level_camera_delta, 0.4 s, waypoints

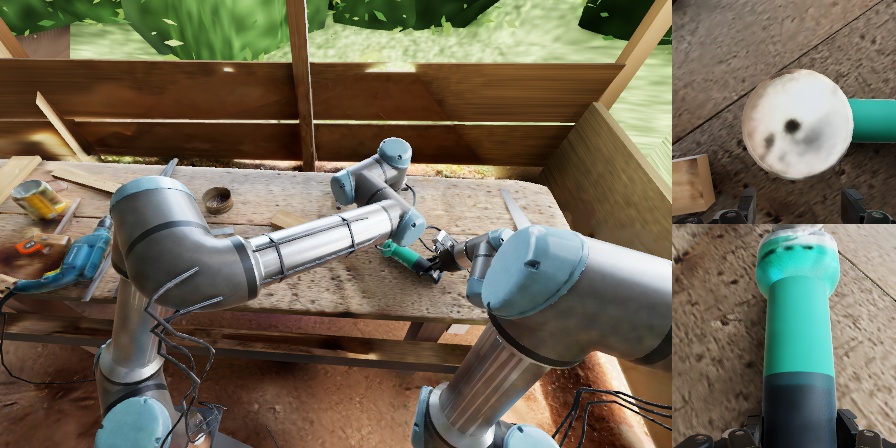R 282 862 538, -39 87 31, 62 0 79, 56. L 118 732 593, -4 100 8, 79 8 -61, 63. Camera 890, 0 77 64, 100 0 0

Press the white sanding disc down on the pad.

R503495498500500500532 L495423494501500500524
